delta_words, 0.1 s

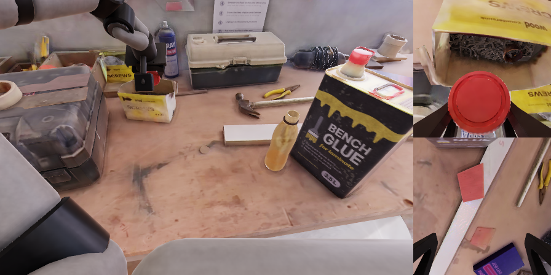R 449 118 407, -20 98 9, -48 -18 86, 89. L -157 301 558, -2 90 44, -100 0 -6, 40. Base. Camera 439, 0 71 70, 100 0 0

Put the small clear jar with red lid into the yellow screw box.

R right 0 tipaway 0 L down 22 away 1 tipnear 1 ccw 1 close 40 B500500500
